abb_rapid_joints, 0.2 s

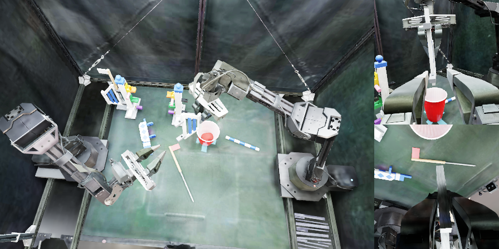R joints -22 18 -34 16 100 120, 114 -16 278, -23 14 -96, -74 -66 9, 12. L joints -39 1 45 -76 -94 40, -13 108 292, 69 -69 22, -72 -69 8, 25. Camera -229 14 984, 42 2 -91, 8 -100 1
T_ROB_R: MoveAbsJ [-21.7,18.3,-34.2,16.4,99.8,120.2], vmax, fine, tool0;
T_ROB_R: g_MoveTo 11.8;
T_ROB_L: MoveAbsJ [-38.8,1.5,44.7,-75.8,-94.3,39.7], vmax, fine, tool0;
T_ROB_L: g_MoveTo 25.4;

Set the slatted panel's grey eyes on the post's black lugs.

T_ROB_R: MoveAbsJ [-25.7,16.9,-37.9,17.2,105.3,118.7], vmax, fine, tool0;
T_ROB_R: g_MoveTo 0.0;
T_ROB_L: MoveAbsJ [-38.2,0.6,39.8,-82.4,-92.4,43.0], vmax, fine, tool0;
T_ROB_L: g_MoveTo 26.4;
